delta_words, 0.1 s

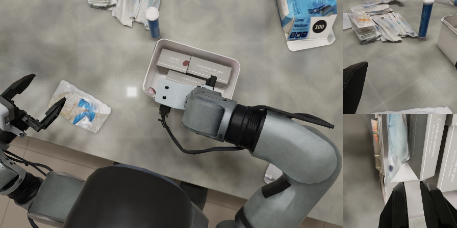R 62 563 77, 4 98 21, 28 -21 94, 13. L -270 523 89, 59 25 77, 80 -3 -60, 82. Camera 695, 0 100 7, 100 0 0

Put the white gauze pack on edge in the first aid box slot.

R up 2 tipaway 0 close 1 L right 0
